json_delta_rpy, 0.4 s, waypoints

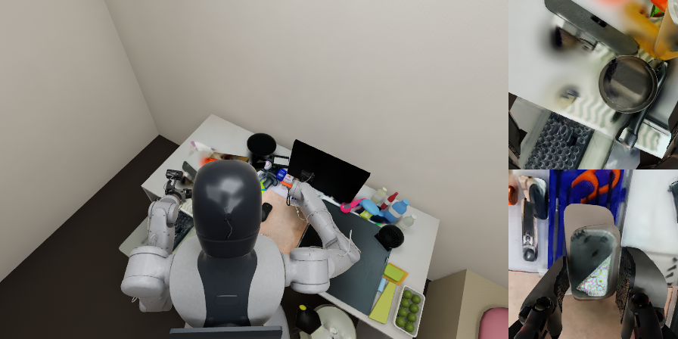R 485 -363 56, 39 -21 -89, -46 -89 1, 39. L 458 241 216, 80 -12 -58, -16 -99 -2, 121. Camera -194 -49 1342, 55 -4 -83, -3 -100 2

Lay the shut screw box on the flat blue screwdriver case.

{"right": {"position": {"x": 28.3, "y": -1.1, "z": -19.8}, "rotation": {"roll": 0.5, "pitch": 0.4, "yaw": -5.3}, "grip": 0.24}}
